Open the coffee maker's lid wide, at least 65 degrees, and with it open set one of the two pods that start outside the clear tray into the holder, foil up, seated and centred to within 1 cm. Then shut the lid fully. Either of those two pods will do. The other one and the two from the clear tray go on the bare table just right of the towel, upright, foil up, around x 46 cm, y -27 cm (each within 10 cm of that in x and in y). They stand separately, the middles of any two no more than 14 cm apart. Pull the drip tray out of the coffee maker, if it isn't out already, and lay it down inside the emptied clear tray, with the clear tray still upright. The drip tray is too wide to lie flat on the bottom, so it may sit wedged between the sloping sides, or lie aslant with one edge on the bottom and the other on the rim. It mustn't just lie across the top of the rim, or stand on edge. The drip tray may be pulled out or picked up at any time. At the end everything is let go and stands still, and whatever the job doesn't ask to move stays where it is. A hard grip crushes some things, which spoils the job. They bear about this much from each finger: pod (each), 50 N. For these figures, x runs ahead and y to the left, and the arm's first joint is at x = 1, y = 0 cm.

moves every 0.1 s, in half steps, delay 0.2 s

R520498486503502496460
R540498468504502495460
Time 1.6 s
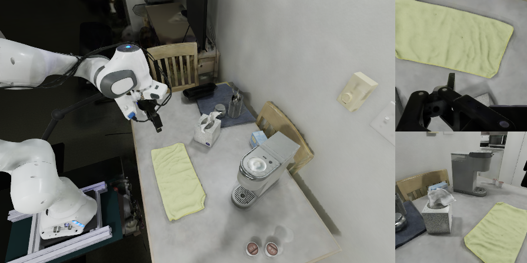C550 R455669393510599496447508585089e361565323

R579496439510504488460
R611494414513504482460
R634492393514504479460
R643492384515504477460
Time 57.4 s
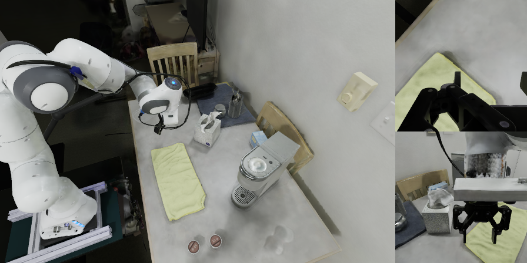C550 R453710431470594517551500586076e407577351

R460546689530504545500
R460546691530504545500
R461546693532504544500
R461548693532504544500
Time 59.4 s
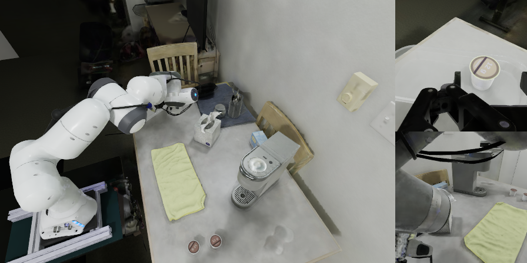C550 R437724497431555547556500583076e432624378

hold
hold
hold
hold
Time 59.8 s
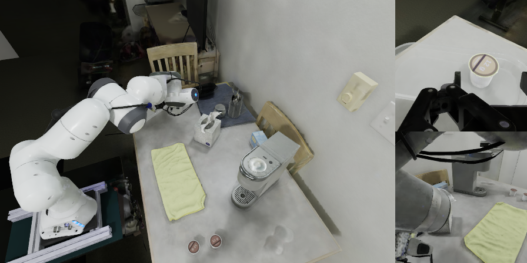C550 R437724497431556547556500583076e431625378

R481512512
R466524522
R452538533
R447548541
R458546541
R470540538
R488526529501506497500
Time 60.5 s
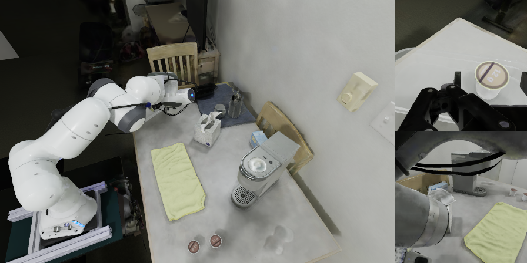C550 R429729500430555545554501584076e430627381

R501514520501506497500
R507506514501506497500
R511504512
R508504512502506499460
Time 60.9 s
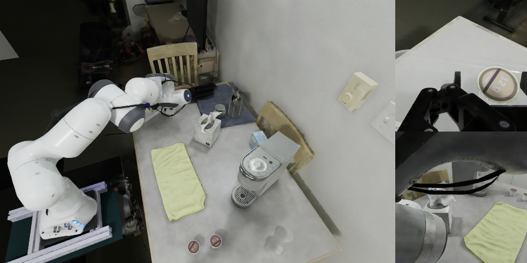C550 R426732503430556545554501584076e428629383

R507506510500506500460
R505506509500504500460
R501504506500504500460
R500500504500502500460
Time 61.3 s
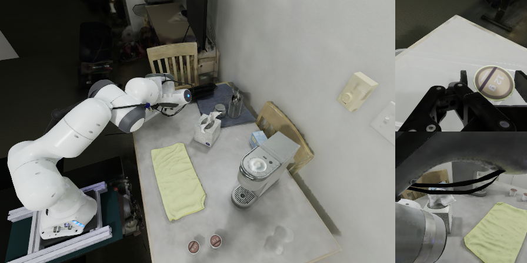C550 R427732503431556546555500583052e428629383

R501500502498502501460
R499500498498500501460
R501500497498500501460
hold
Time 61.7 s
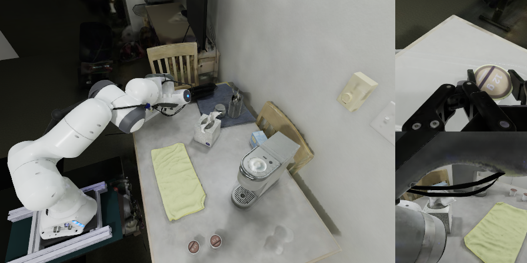C550 R427732504432556547556500583046e428630383

R508474494
R515448490
R530408476
R539374458499500498490
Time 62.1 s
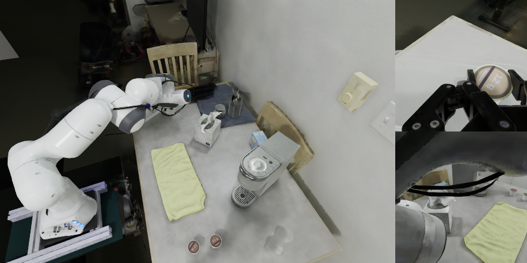C550 R428731505432556548557500582046e429628382

R544380410497502499490
R545402367496504500490
R541440322495508503490
R539470294495510503490
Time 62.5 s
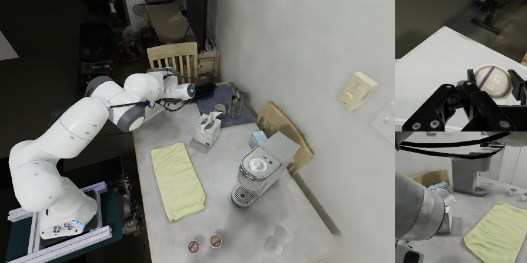C550 R438717501435556551560498580046e431620376

R534486281496512502490
R531490280498512501490
R530488285499514498490
R530486290499514498490
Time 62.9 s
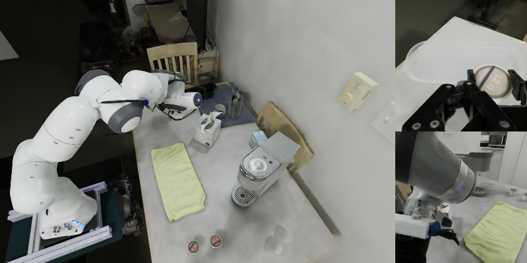C550 R448715475438555555567501574046e434606362

R530484291498514496490
R531482293498514496490
R531480298501514497490
R533478301502512499490
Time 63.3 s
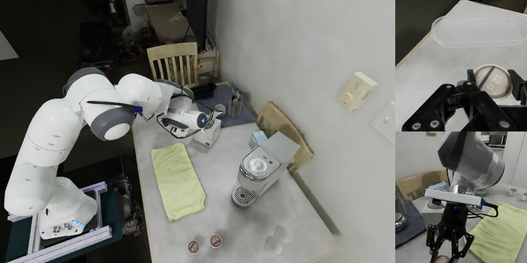C550 R458717447443556560573501568046e434596348

R532478304502512499490
R534478307504510498490
R533478310504506498490
R533480310502504499490
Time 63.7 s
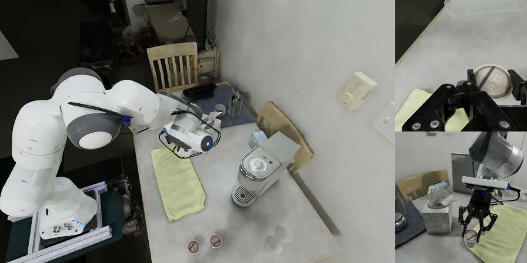C550 R467717419449556565579501561046e432590337

R533482310
R534482312502498499490
R535482314
R540482318
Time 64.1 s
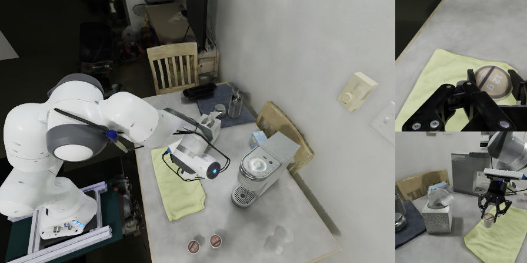C550 R476717391453556568582501557046e431588327

R545484320502494499490
R548488321503494501490
R550494322503492501490
R550498322505492502490
